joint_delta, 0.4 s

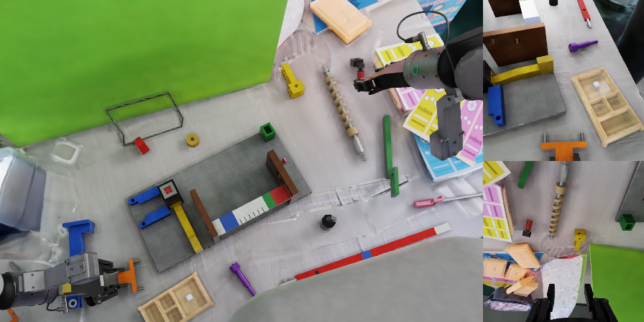R joints 110 79 -129 -120 -63 -34 37, 422 -284 245, 50 8 -86, -16 99 0, 38. L joints -55 66 113 -76 -28 -29 -39, 265 272 27, -6 -64 -76, -99 10 0, 23. Camera 117 64 928, 32 -11 -94, -32 -95 0

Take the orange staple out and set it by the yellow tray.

R500500500500500500500501 L512484502522498491508477
